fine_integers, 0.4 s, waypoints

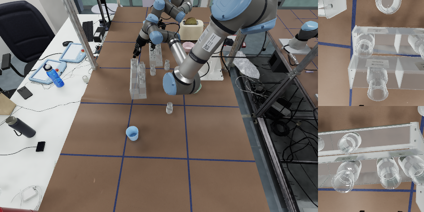R 504 -133 201, 35 -1 -94, 1 100 -1, 52. L 592 63 203, 50 5 -87, -10 99 0, 48. Camera 367 1110 1000, 2 -58 -82, -100 -3 -1
50353,-13292,20085,181,27876,-141,5243,59244,6280,20270,-1369,26155,299,4802

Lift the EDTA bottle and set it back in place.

50353,-13284,20088,180,27877,-145,5233,60862,6439,15125,-1368,26149,285,4828
